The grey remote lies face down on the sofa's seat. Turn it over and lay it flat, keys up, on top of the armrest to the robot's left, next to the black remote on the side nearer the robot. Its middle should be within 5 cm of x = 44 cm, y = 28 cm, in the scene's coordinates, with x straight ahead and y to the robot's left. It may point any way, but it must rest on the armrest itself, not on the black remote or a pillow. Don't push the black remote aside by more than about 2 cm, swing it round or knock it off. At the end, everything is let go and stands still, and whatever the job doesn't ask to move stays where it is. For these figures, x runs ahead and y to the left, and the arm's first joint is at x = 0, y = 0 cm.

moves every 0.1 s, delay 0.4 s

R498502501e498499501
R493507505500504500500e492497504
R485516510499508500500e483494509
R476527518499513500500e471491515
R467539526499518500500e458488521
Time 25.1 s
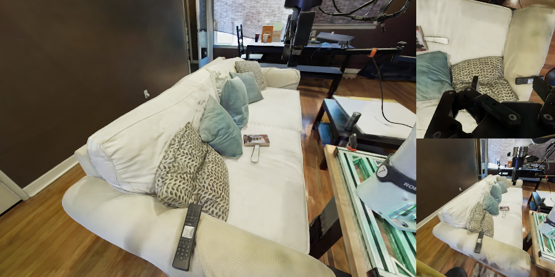C538 R552533365501600497481497402089e661461318

R460552532499523499500e445488527
R455565537499528498500e434489532
R454577542500532497500e423493536
R454588546501535497500e414499539
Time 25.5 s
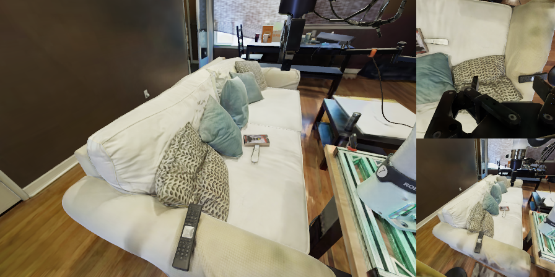C538 R549537368501600497474497404089e656460320

R458597550503538496500e406506540
R464606554505540496500e401516540
R473613557507541495500e398526539
R485620561509542495500e397537538
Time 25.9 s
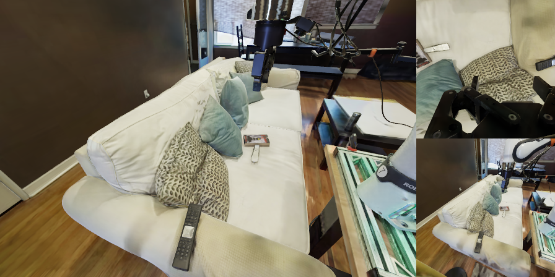C538 R538555378501600496449497414089e640457327

R497623563512541495500e398548534
R507623563515540496500e401558530
R518620561518538496500e407567525
R527614560520536497500e414575521
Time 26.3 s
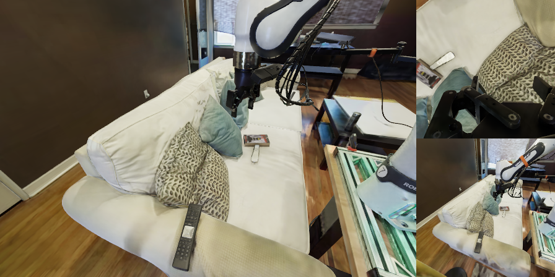C538 R530586392504600500420503440089e615461337

R536606558521532498500e423580516
R541596556522529499500e432584512
R545585553522525500500e442585508
R546574549522521501500e451583504
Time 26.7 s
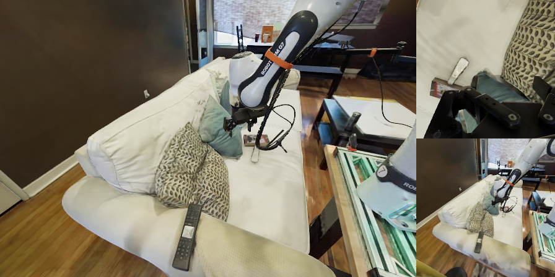C538 R535622409511599511404513477089e588475346

R544563544521517502500e460580501
R541552539519514502500e469574499
R536542534517511503500e476566497
R528532529514508503500e482556496
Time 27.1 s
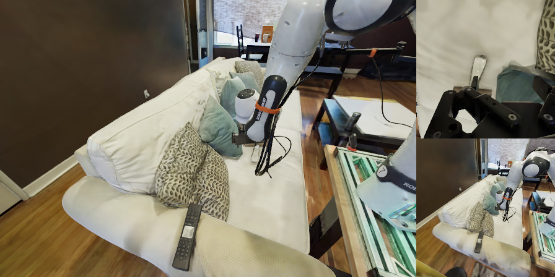C538 R549651423517595526402516509089e570497351

R520523523512506503500e488544495
R511514517509503502500e492531495
R503506512506502501500e495518495
R498501508504500501500
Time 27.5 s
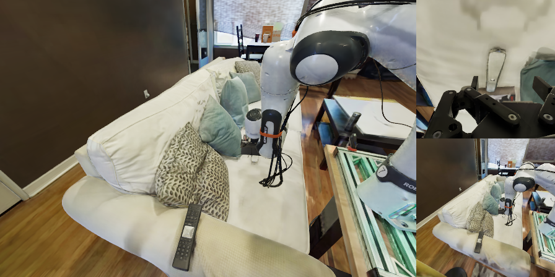C538 R564667433521590538404511525089e561516352

R496498506
R496497504
R498498503
R498498503
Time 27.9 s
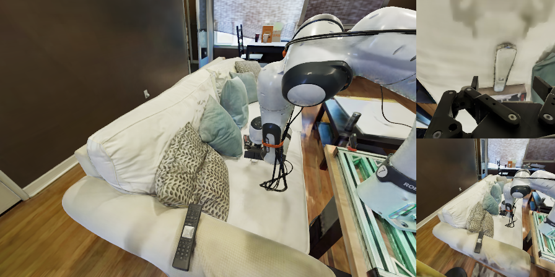C538 R569672437521587544405508530089e558526351

R499499502
hold
hold
hold
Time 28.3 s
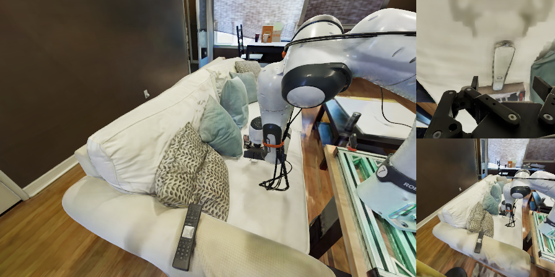C538 R568672438520587545405507530089e558526351

hold
hold
hold
hold
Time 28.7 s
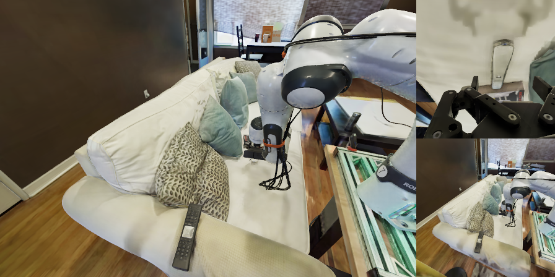C538 R568672438520587546405506530089e558526351

R500514505499501499487
R501528510499501498487
R502529510499501498490
R504537511498502497500
R505541511497502496500
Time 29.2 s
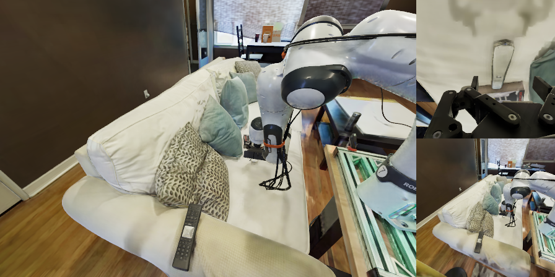C538 R568672438520587546405506530087e558527351

R504543510497503497500
R503542509497502498500
R502536507498502499500
R502530505498502500500
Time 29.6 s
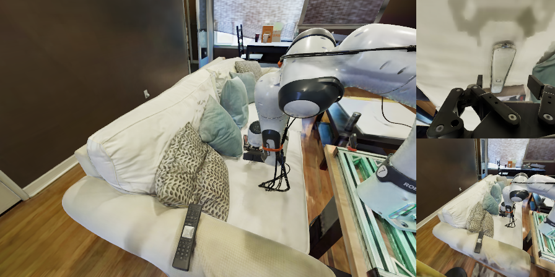C538 R568678441521586547405508529076e558534352

R501522503498503500500
R500515501498503500500
R500510499497503500500
R500508498497503500500
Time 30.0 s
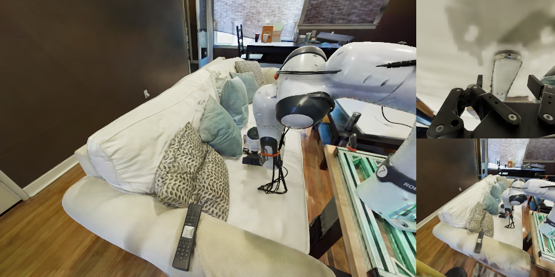C538 R569688444523586546405510529076e559543355

R501506497497503500460
R501505497497503499460
R502505497497503499460
R502505496497503499460
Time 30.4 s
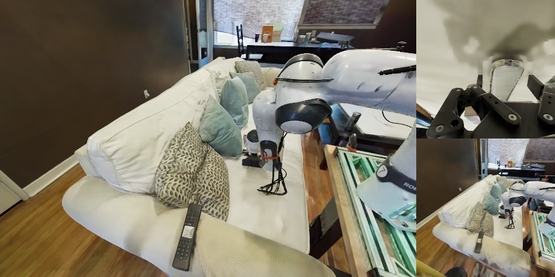C538 R569691445523585547405510529076e559547355

R502505497497502500460
R504505496498502500460
R504505496498502500460
R504505495498501499460
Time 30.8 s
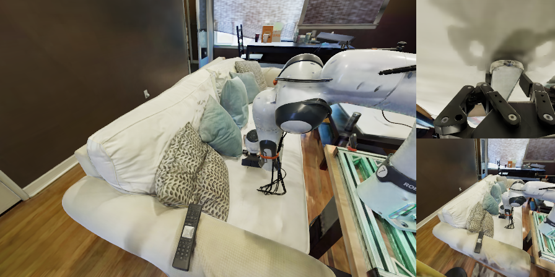C538 R569692445523586546405510529050e560547356

R504505495
R504505495
R504505495
R504505495
